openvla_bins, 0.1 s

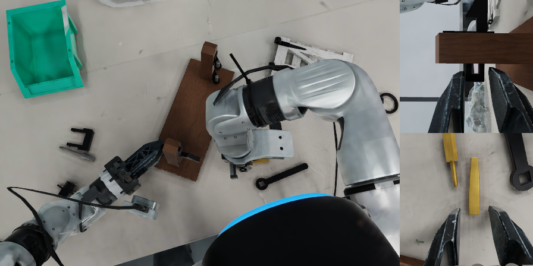R 88 53 673, 23 31 92, 3 95 -32, 26. L -73 26 601, 76 -63 19, 0 30 96, 19. Camera 675, 0 -28 -96

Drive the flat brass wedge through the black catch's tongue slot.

127 128 127 128 128 129 82 128 128 128 128 128 128 0
